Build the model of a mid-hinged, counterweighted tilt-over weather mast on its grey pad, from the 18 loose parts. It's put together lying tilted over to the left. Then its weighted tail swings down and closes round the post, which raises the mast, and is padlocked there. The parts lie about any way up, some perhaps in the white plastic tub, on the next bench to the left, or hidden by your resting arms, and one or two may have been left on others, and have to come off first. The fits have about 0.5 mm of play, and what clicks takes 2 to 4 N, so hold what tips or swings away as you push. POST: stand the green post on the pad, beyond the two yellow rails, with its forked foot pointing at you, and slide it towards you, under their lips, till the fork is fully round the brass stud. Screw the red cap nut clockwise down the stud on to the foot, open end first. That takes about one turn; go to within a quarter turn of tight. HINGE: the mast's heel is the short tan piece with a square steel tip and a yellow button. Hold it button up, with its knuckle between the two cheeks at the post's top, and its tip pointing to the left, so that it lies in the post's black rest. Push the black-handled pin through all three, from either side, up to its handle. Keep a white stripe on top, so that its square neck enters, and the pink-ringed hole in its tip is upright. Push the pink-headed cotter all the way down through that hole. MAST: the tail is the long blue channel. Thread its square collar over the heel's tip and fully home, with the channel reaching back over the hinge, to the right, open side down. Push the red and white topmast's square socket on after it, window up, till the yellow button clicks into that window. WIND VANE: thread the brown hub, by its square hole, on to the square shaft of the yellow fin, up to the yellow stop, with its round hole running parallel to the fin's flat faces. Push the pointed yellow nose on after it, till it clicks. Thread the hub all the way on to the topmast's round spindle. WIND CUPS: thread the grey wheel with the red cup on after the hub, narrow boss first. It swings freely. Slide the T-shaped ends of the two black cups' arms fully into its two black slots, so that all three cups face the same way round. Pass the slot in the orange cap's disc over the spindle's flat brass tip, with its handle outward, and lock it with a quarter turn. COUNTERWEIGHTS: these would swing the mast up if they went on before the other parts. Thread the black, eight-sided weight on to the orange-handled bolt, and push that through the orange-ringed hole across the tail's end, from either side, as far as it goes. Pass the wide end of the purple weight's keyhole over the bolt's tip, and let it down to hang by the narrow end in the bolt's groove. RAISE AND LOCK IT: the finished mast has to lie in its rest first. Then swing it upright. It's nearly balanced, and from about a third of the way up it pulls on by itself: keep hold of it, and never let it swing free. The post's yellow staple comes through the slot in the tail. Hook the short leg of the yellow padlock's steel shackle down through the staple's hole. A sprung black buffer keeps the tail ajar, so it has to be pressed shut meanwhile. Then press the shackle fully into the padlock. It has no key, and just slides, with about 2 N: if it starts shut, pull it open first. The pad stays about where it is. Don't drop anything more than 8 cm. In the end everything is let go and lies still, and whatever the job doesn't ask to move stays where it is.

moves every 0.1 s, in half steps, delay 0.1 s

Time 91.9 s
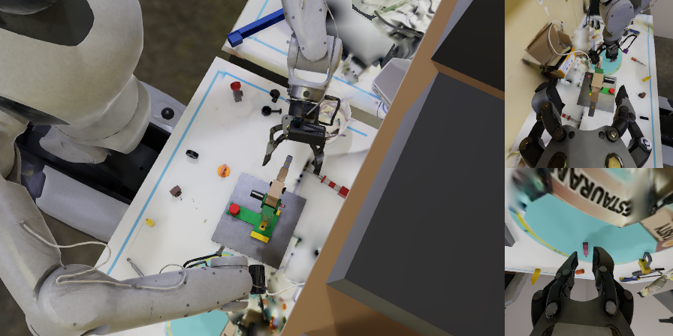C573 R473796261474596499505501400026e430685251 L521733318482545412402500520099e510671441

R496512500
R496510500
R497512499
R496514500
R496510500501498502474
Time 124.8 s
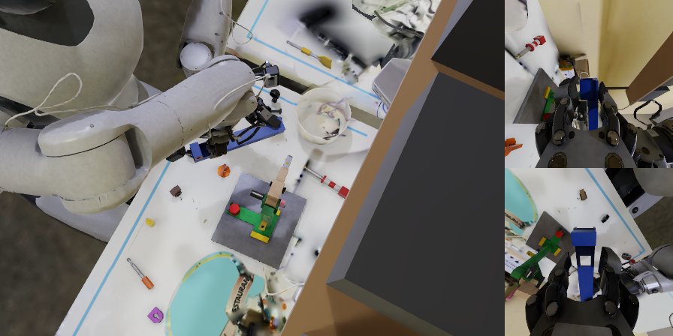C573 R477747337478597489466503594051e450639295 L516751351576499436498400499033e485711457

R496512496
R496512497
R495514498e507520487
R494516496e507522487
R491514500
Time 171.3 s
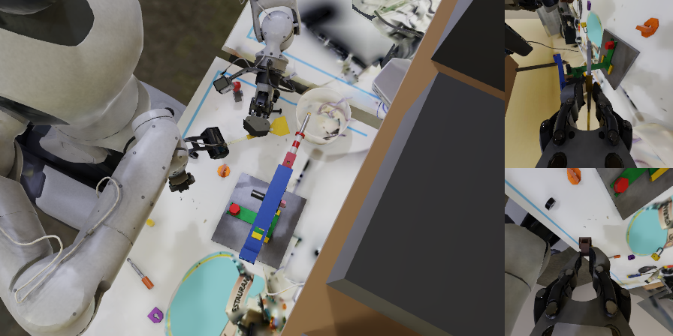C573 R460757321499600501542501409013e432669252 L502758348479531407508595530012e498683460

L448500459480494505490
L455500464482494505490e495544485
L462498465481492503490e493546486
L464498469482494505490
L469498475487496505490
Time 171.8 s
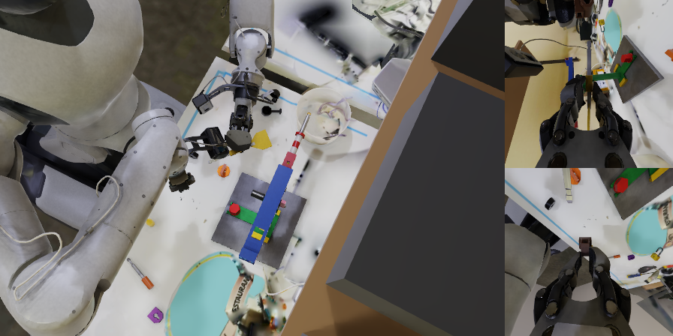C573 R460757321500600500542500409013e432667252 L491758338486513402503599513012e498693456

L483500484492498502490
L487500487494498501490
Re501486502 L491498487493496499490
Re502484504 L489498488494498501490
L490500489494498501490
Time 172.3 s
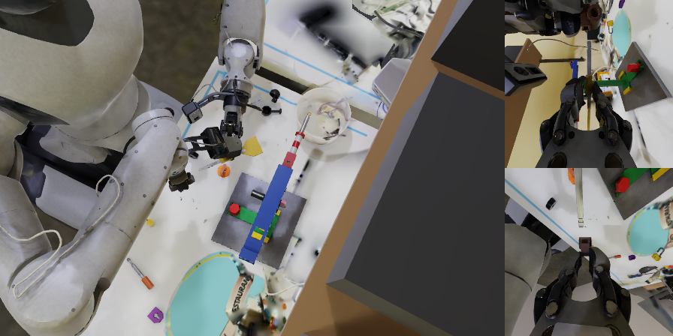C573 R460757321499600501542501409013e432666253 L487757334489505401501600505012e498698453

L493498490e488520499
L490500489496498500490e487520502
L493498490494498501490
L494500492
L501500497
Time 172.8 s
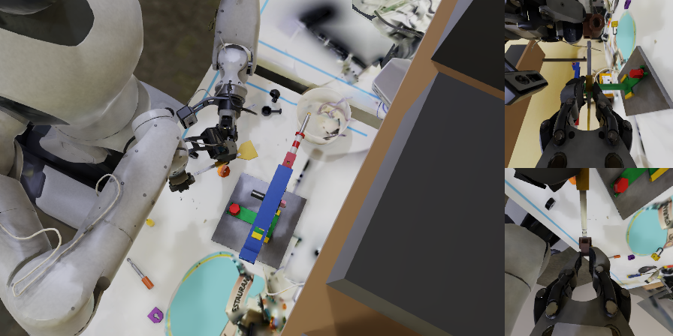C573 R460757321500600500542500409013e432666253 L484757331490501400500600501012e496702452

hold
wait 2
R500502500506502504490
R500504500512504505490
R506504499508506503490
R511502504
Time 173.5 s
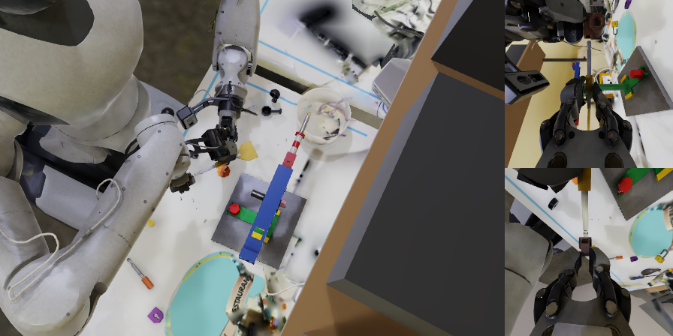C573 R460757321498600505541505409013e431666252 L484757331491501400500600501012e496702451

R513500507
R513500507
R506500504
hold
hold
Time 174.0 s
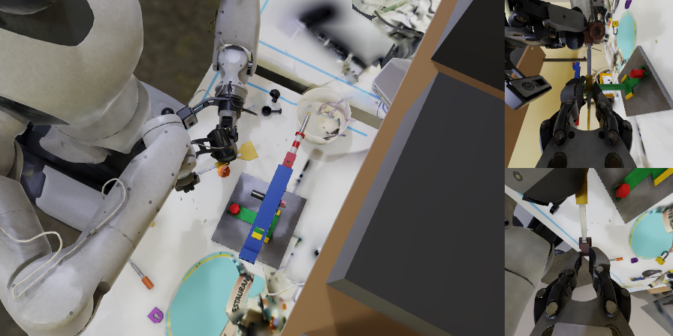C573 R463757322498600505540506409013e432667252 L484757331490500400500600500012e496702451

hold
R513500509
R527500513
R533500517
R530500514
R521500510
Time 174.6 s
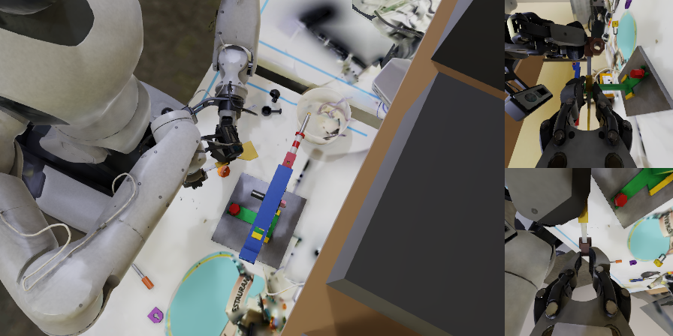C573 R468757324497600506540506409013e435667255 L484757331490500400500600500012e496702451

R516500510
R515500508
R513500507
R513500507
R509500504
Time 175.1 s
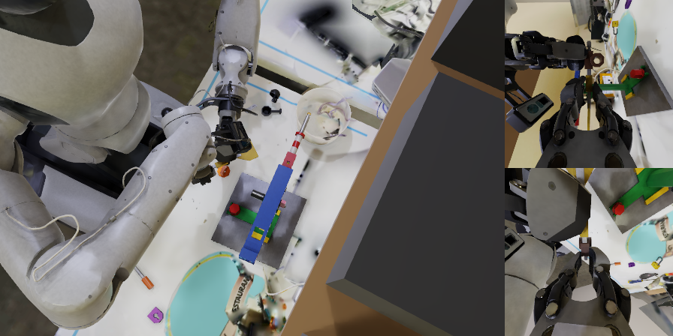C573 R472757326498600505540506409013e438668258 L484757331490500400500600500012e496702451

R507500505
R510500506
R509500504e510490511
R504500503e505490506
hold
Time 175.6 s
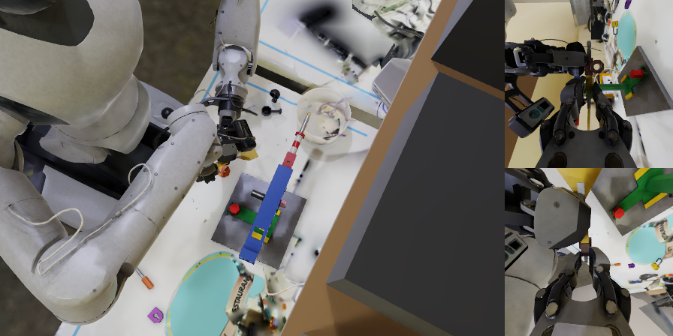C573 R474757327497600506540506409013e440667259 L484757331490501400500600501012e496702451

hold
hold
R503500501500498500514
R503500501500500500512
R500500500500500500509
R500500500
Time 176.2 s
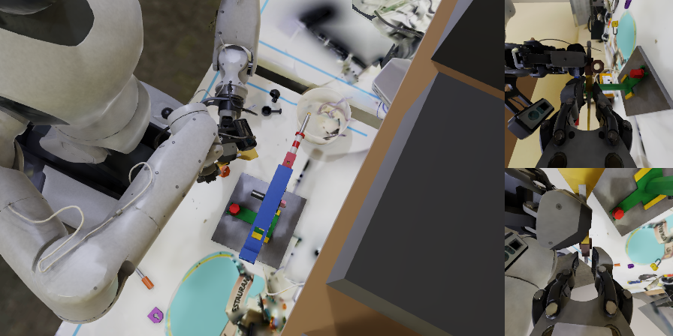C573 R474757328497600506541506409023e440666260 L484757331490501400500600501012e496702451

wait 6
R499472498
R501444497
R494448488504494494511
R479464477506486490511
R463502467508480489506 L500500500499494507490
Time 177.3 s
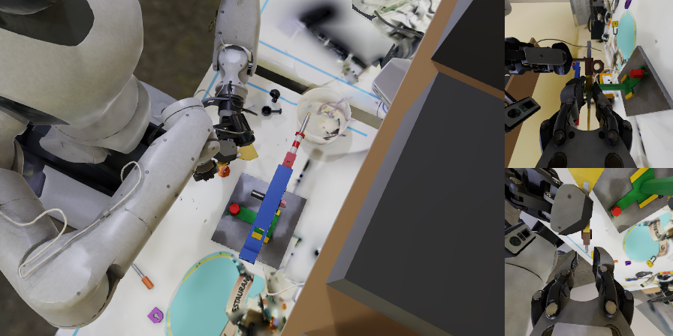C573 R473749327498600507544507411030e436663257 L484757331490501400500600501012e496703451

R457530464510478488500 L500498500497490513490
R458536470508484494500 L496500500499492512490
R456536471510482493500 L498502501498488514490e481518512
R452542468512478489500 L500500500497484520490e475524513
R453536470510484493500 L499504503498486519490
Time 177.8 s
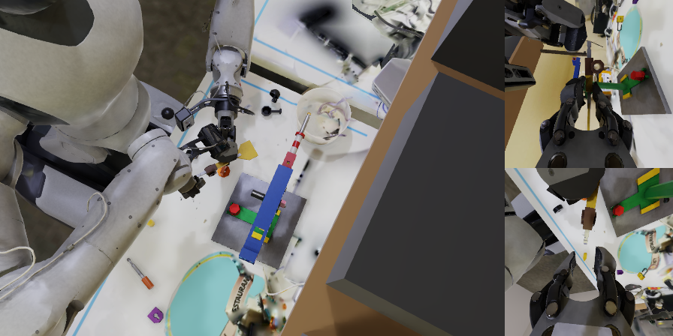C573 R464755319507598516563508423033e422664246 L485757331499498400490599498012e494705452

R454536472508484494500 L499502503498484519490
R453540470511478490500 L500500500497482521490
R456536471510484493500 L496500500498488519490
R456536471510486493500 L498500501498486519490
R453540470511480490500 L501500502497482521490e473522509
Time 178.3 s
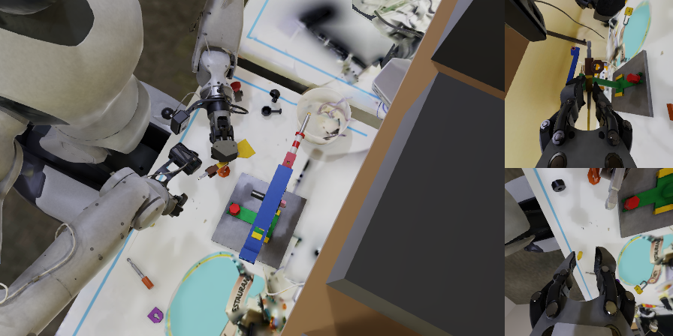C573 R454765312512596526577508437033e404669239 L485757331514498401474596494012e490709454

R455536473511484495500 L496500500497486520490e471522510
R455536473511484495500 L498502501497486520490
R456540466511480490500 L501502502497484520490
R459536472508488494500 L496502502497486517490
R462534474508490494500 L496502502499490512490
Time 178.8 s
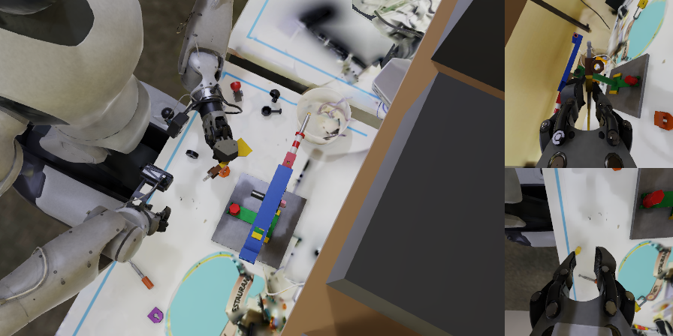C573 R443774305514592537589505454033e385673237 L485757331528498404459590487012e485713455

R466530477510486493500 L498500501498494510490e478512509
R468528476507490496500e461506506 L500500500499494507490e477512512
R475524481504492496500 L501502502499494507490
R485514488503494496500
R488512490504496498500
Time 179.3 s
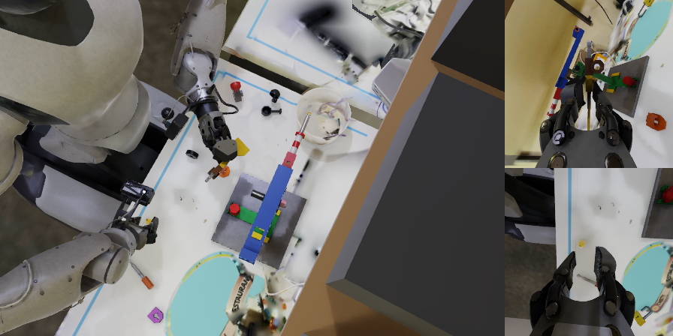C573 R436780300514589544594502465033e374676239 L485757331533500406454587483012e482716456

R489510492503496496500
R487512491504496498500 Le484506508
R487510496504496498500 Le482506509
R489510492502496499500
R487510496502496499500
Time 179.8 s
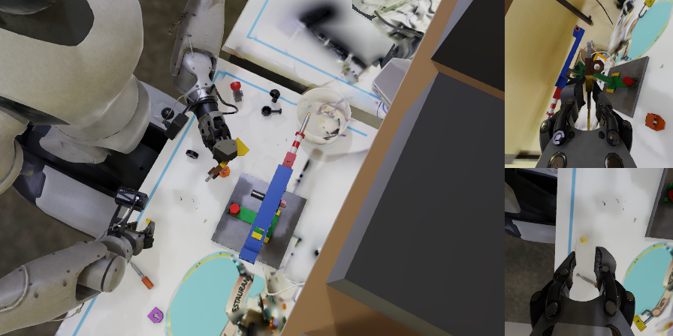C573 R434783298514587546595500470033e372677239 L485757331534500406453587483012e480716456

R488510495502496499500
R490506498
R496504497
Le488504506
Le489504505
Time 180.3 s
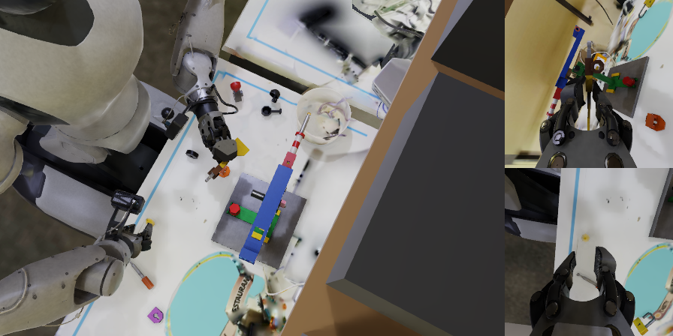C573 R433784297513587548596500472033e371677240 L485757331533500406453587483012e480716457

hold
hold
hold
hold
hold
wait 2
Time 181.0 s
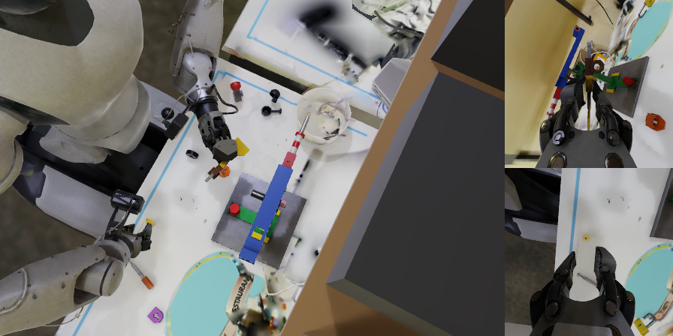C573 R432784297513587548596500472033e372677239 L485757331534500406453587483012e479717457

R504518512
R506534521
R498526519
R498522519
R506524517
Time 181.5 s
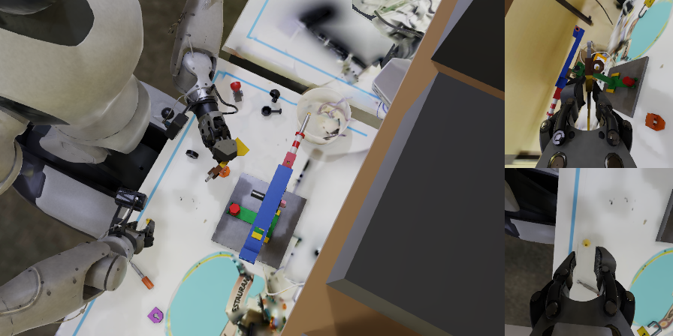C573 R433789300514587548596500472033e379677238 L485757331534500406453587483012e478717457

R502522517
R502518513
R503514510
R503512510
R503512510
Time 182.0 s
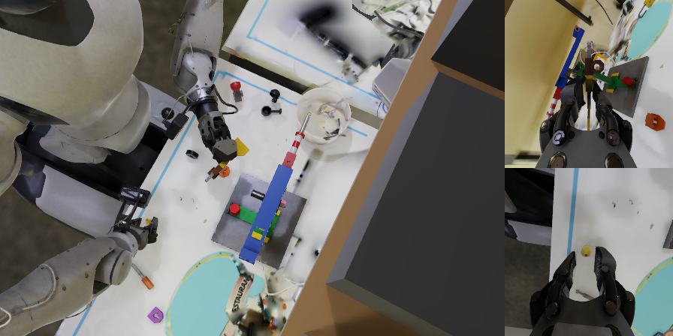C573 R434794303513587548596500472033e387679238 L485757331534500406453587483012e478717457

R504508507
R503508505
R504508507
R504508507
R504504504500498500467
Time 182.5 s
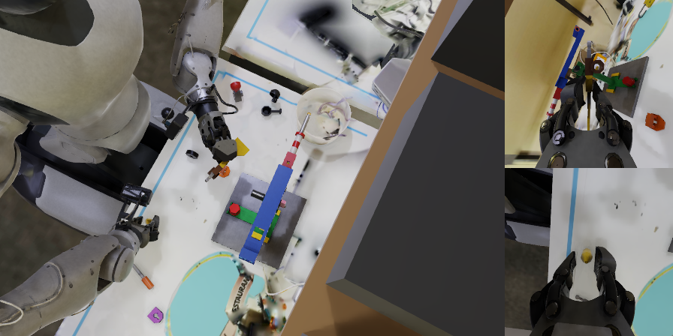C573 R434796304513587548596501472033e390680238 L485757331534500406453587483012e478717457

R503500501499500498467
R503498501499500498480
R501498502500500500480
R501500502500500500480
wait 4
R503470501502500499490
R503440501504502500490
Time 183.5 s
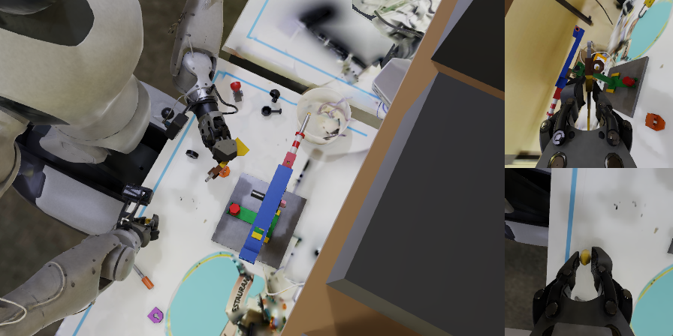C573 R434796305513587548596500473020e389680238 L485757331534500406453587483012e478717457

R521430501515510495490
R535432503526518489490
R538444501530520489490
R540452500531520491490
R541456497529520492490
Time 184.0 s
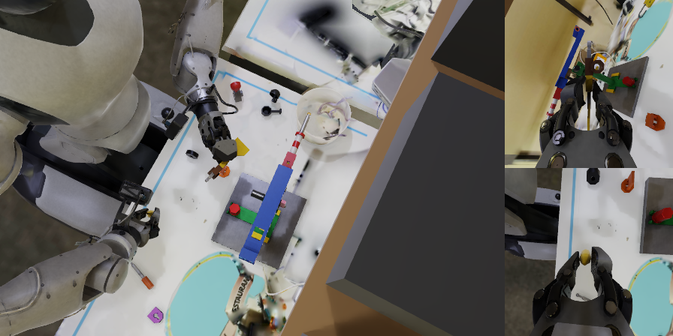C573 R440780307523575562593502463020e377677238 L485757331534500406453587483012e478717457

R539456498529520490490
R536456500530518489490
R533458499531518491490
R533460499529520492490
R534460501529520492490
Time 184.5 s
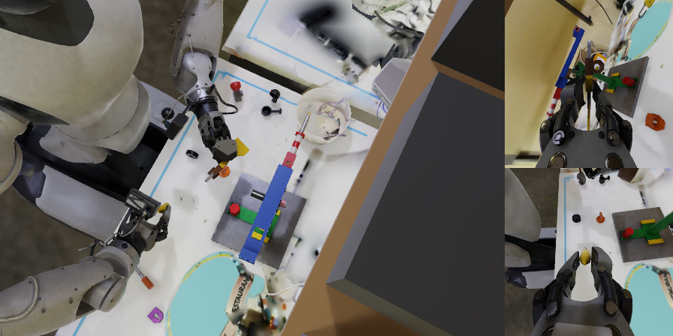C573 R450767309541552575586506449020e374678239 L485757331534500406453587483012e478717457

R534458501531518491490
R534458501531516491490
R535460503529518492490
R534460505529518492490
R532460506529516492490
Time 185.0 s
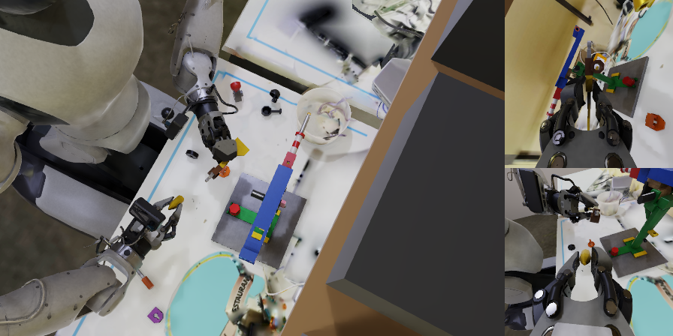C573 R460755309558524578577515438020e376680239 L485757331534500406453587483012e478717457

R533460503531516491490
R534460505531516491490
R533464508530516494490
R524482512519510497490
R514500515506502499490
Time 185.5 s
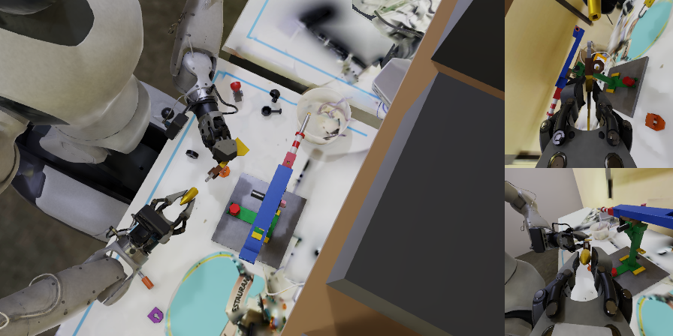C573 R469744311570499572569527433020e383683238 L485757331534500406453587483012e478717457

R511504512
R512504510502502499490
R511504508
R509504509504502498490
R508502507
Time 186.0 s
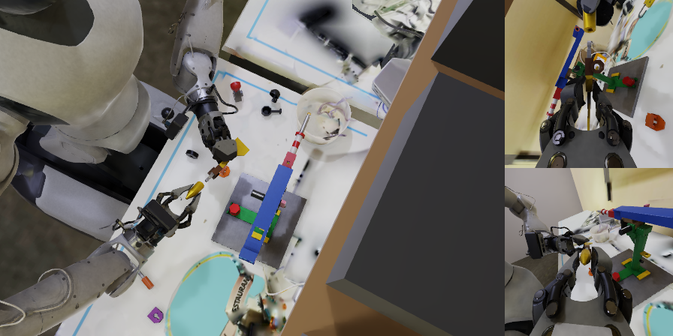C573 R472745314571496570568529433020e388685238 L485757331534500406453587483012e478717457

R504504504
hold
hold
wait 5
R501500502497496495490
R499500503492494488490
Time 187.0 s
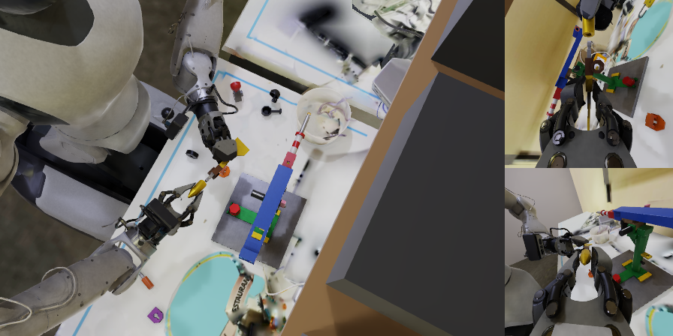C573 R473745315571495570569528433020e390686238 L485757331534500406453587483012e478717457

R499502503486490482490
R499502503482486478490
R501502502482486478490
R503500501484488477490
R503500501486490482490
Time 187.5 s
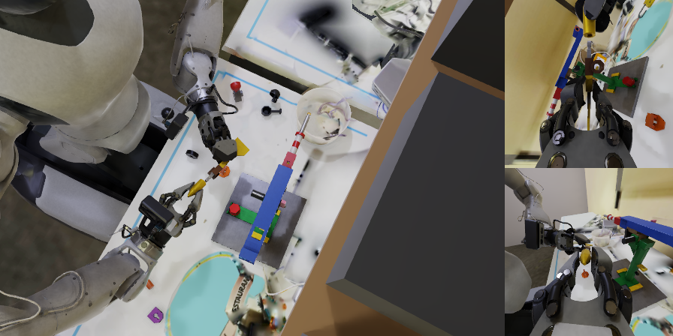C573 R472745315562493578578507438020e394686239 L485757331534500406453587483012e478717457

R501502502489492488490
R500500500494496492490
hold
hold
hold
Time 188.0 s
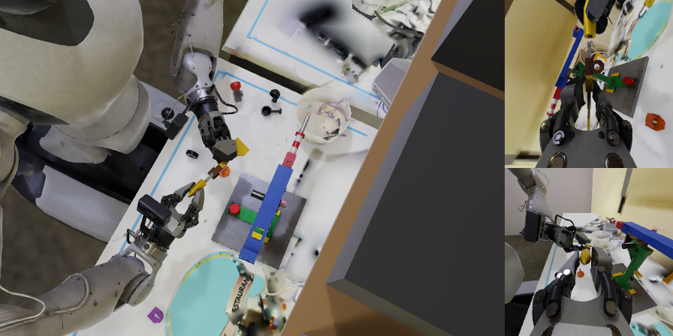C573 R472746316558493581581497441020e396687239 L485757331534500406453587483012e478717457

R505500502
R510502506499502498490
R507504505
R504506507
R506508508
R505506509
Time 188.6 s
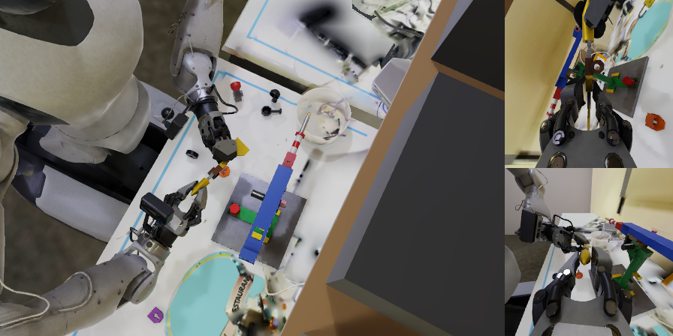C573 R474746317559493580580496441020e397687239 L485757331534500406453587483012e478717457

R501502506
hold
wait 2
R506504508
R509508513
R509508513
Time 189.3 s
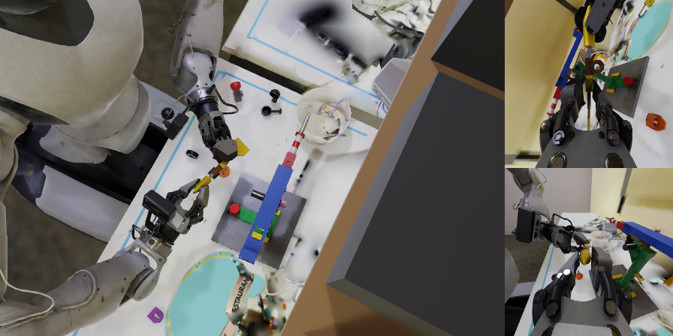C573 R475747318559493580580496441020e399688240 L485757331534500406453587483012e478717457

R508506512
R507506510
R507506510
R508504512 L496498497
R506504512 L494496496
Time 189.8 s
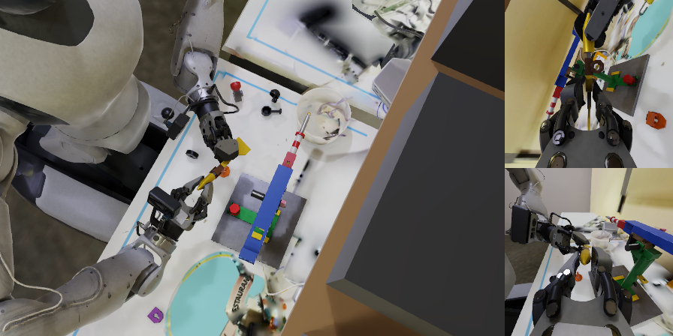C573 R477749320559493580580496440020e402690240 L486758332535500406453587483012e478717457

R505502509 L491494496
R503500505 L491494496
R502500504 L493494495
L494496496
L495496498
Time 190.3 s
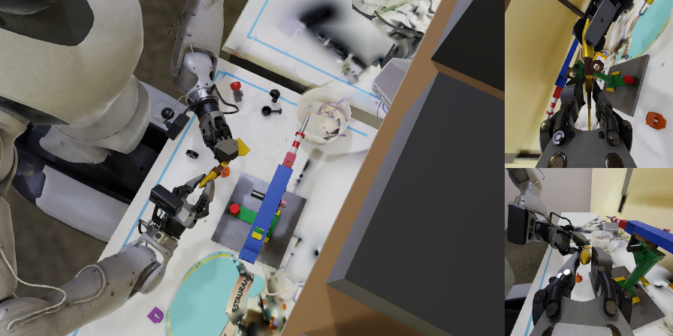C573 R478749321559493580580496441020e403690241 L486758331534500406453587483012e478717457

L495496498
L496496497
L497498499
L497498499
L497498499
L497498499
L497498499
L497498499
L497498499
L497498499
L497498499
R501500502498500501514 L497498499
R501500502498500501508 L497498499
R500500500500500500505
L509504504
L509504504
L506504504
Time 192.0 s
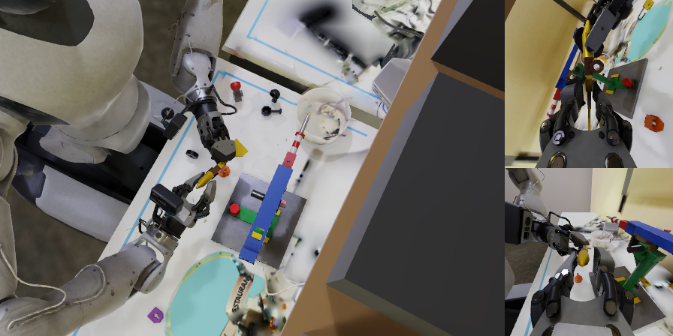C573 R478749322559493581580496441028e403690241 L484757331533499406453587483012e478717457

L505502502
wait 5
R485502479
R468504460
R477494455496502504540
R494478465493504508540
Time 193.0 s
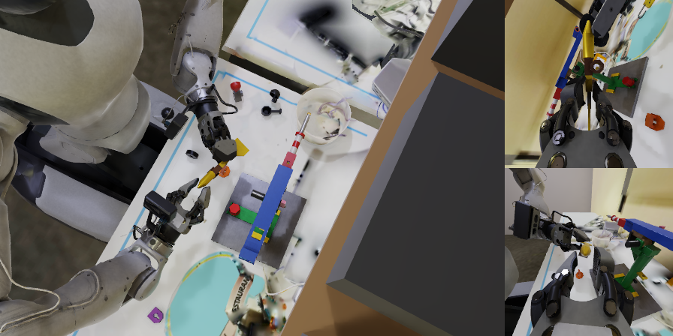C573 R474750317559494581581496441034e400689240 L485757331533500406453587483012e478717457

R522460495491504509540
R541454519490504512540
R548446532492502511528 Le488506506
R551450535490502512513 Le486506507
R553456538488500513500
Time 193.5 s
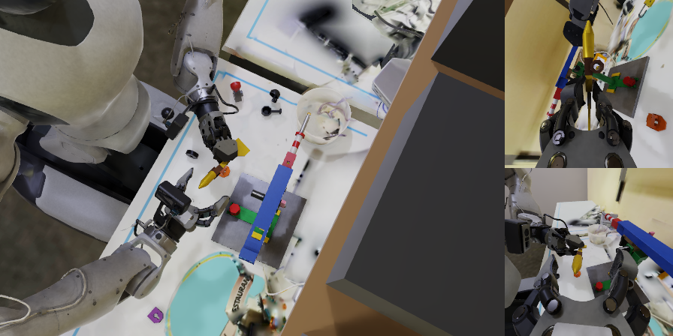C573 R482742318562509578578501438098e396681238 L486757331534500406453587483012e478717458

R552458541489500510500 L495500498
R555462542489500510500 L495500498
R553466543488500513500
R554464544488500511500
R554466544488500513500
